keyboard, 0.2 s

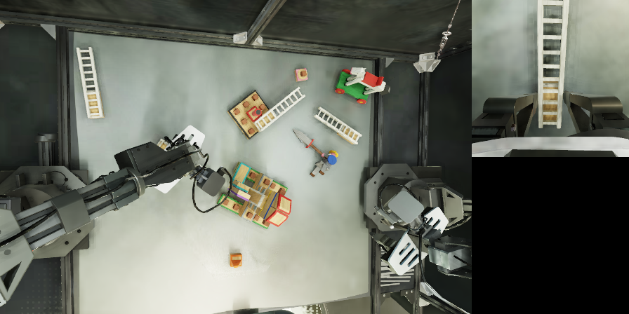R 466 517 -186, -1 100 -1, -77 -1 -64, 36. L 10 689 -17, 0 100 0, -56 0 -83, 31. Camera 711, 24 97 -4, 97 -24 0

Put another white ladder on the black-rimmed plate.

R> x1 L> d2 r7 w1 q1 x31
